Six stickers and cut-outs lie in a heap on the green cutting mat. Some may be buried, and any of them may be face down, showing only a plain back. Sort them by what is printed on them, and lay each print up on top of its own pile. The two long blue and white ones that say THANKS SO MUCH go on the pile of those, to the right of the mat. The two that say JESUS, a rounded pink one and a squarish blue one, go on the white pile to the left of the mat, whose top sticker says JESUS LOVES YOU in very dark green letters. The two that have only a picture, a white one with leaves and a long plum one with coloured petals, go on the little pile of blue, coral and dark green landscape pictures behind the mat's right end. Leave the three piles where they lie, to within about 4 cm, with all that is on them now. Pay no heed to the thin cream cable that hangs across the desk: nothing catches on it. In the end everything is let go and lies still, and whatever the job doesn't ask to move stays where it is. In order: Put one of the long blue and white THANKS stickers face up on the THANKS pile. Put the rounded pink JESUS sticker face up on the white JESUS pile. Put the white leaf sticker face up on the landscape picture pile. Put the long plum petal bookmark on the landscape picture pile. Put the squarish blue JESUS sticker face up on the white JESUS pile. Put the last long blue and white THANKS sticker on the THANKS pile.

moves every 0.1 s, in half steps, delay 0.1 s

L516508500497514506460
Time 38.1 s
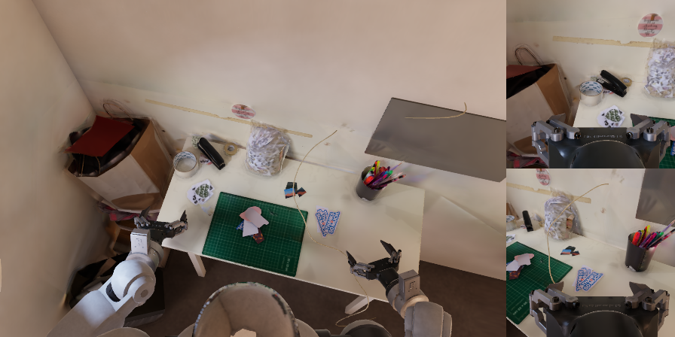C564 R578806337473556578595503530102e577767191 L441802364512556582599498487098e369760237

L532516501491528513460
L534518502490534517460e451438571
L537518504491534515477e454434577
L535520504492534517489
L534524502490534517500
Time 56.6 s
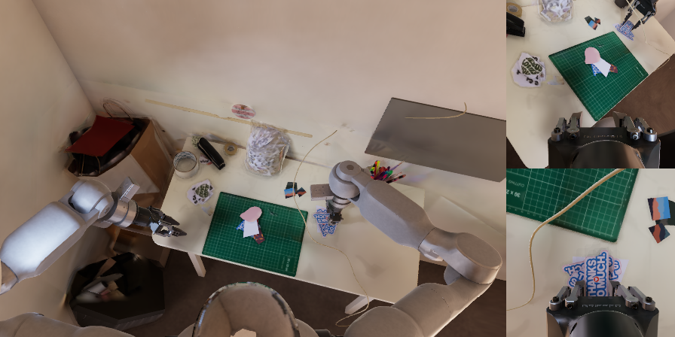C564 R563844368500600499497501600037e621747304 L450813350564577502553458426049e358721278

R500500500500500500510
hold
hold
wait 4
R496476500500494500500
R494452499498490500500
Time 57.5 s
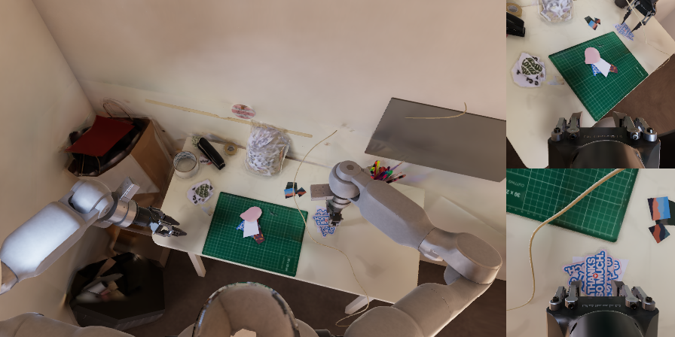C564 R563842367500600498495502600047e620746306 L450813350564577502553458426049e358721278

R466448505498482500500
R444460506496478500500
R444476502496482502500
R444488506498484500516e472478545
R438498504496482498516e461476554
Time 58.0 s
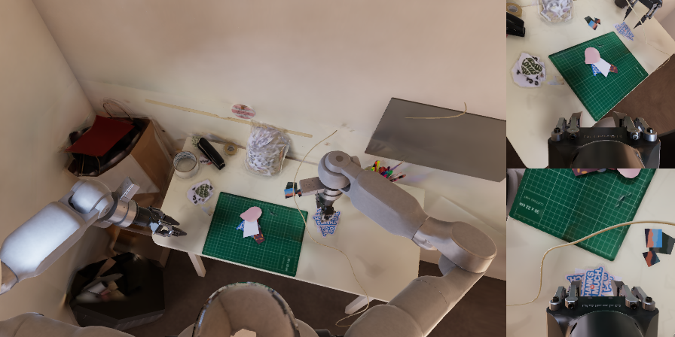C564 R551835368501600495480505598056e615744314 L450813350564577502553458426049e358721278

R426500508496478498511
R428504505494480501500
R428506505494482501500
R428506505496482500500e443482552
R426506506496480500500e439474555
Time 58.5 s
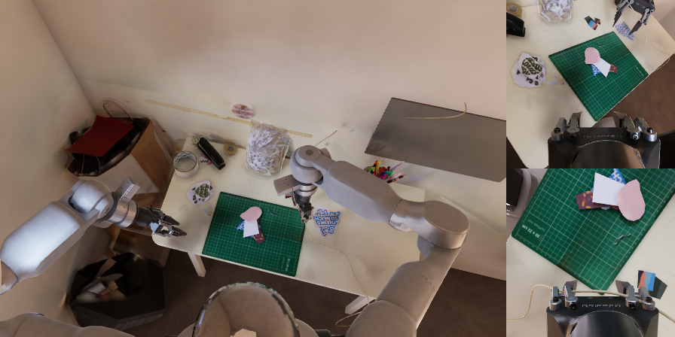C564 R532836369502599490463510593062e602742326 L450813350564577502553458426049e358721278

R431506509498480498500
R430506507496482498500
R428506503494482499500
R426506508496482500500e426476542
R434506507496484500500e431468537
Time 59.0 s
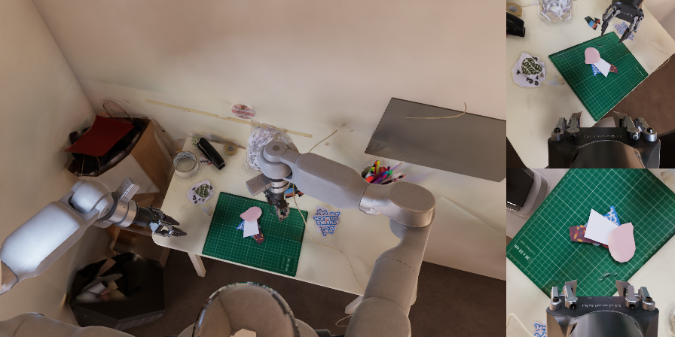C564 R515837369503599486450513586062e588739335 L450813350564577502553458426049e358721278

R453504511498486498500
R459504508498488498500
R464504502498490500500
R468504501498492500500e461476516
R484502502e473468515
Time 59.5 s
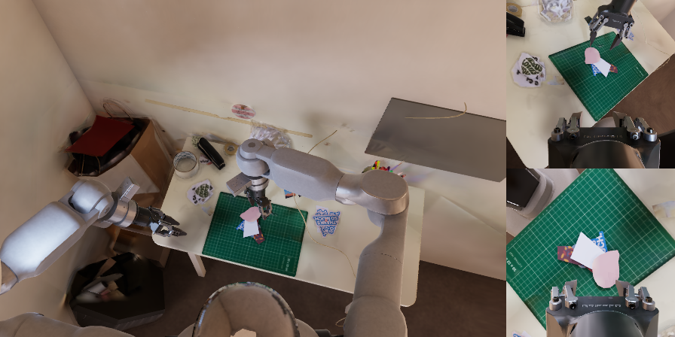C564 R504838370505599484442516580062e575735341 L450813350564577502553458426049e358721278

R489500507
R488502505500496500500
R482502500
R486502499498496500500e479482508
R486504497e477478508
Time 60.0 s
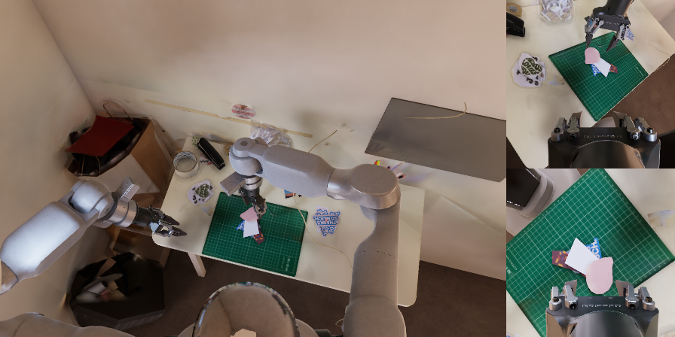C564 R501838371506599484440516578062e570732343 L450813350564577502553458426049e358721278

R488502505500496500500
R488502503
R494500501
R498500498
R498502496
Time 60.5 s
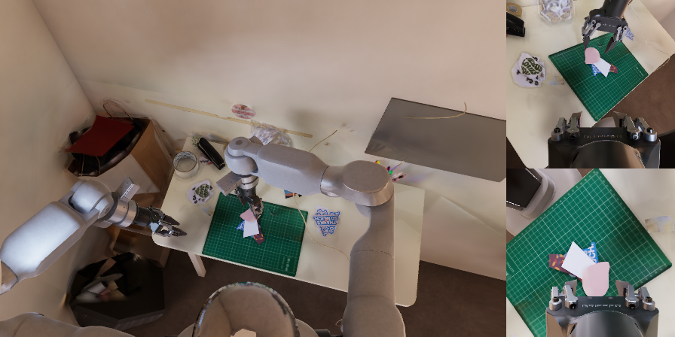C564 R499838372506599484438516577062e567730344 L450813350564577502553458426049e358721278

R498500496
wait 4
R502506500
R504510500
R506512499
R508516497
R510518497e494494503
R508516497e494490503
R508510503
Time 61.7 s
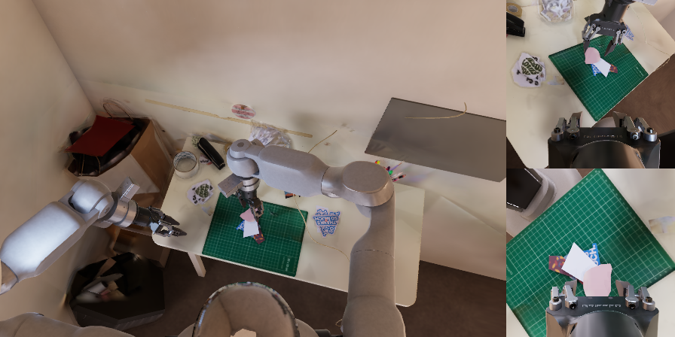C564 R501842370506598483438517577062e567730344 L450813350564577502553458426049e358721278

R501508506
R500508504
R500508502
R500510498
R500512498
